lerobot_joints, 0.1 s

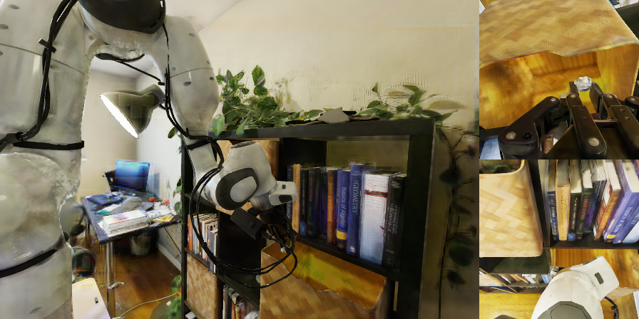R joints -20 8 1 -149 -6 186 5, 523 -169 352, 43 -14 -89, 32 95 1, 21. Camera 16 -450 653, 72 69 -7, 69 -73 2
{"j1.pos": -20.0, "j2.pos": 8.2, "j3.pos": 0.8, "j4.pos": -149.2, "j5.pos": -5.6, "j6.pos": 185.8, "j7.pos": 4.9, "grip.pos": 24}

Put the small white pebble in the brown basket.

{"j1.pos": -21.9, "j2.pos": 10.5, "j3.pos": 2.5, "j4.pos": -146.4, "j5.pos": -6.1, "j6.pos": 186.1, "j7.pos": 3.9, "grip.pos": 0}
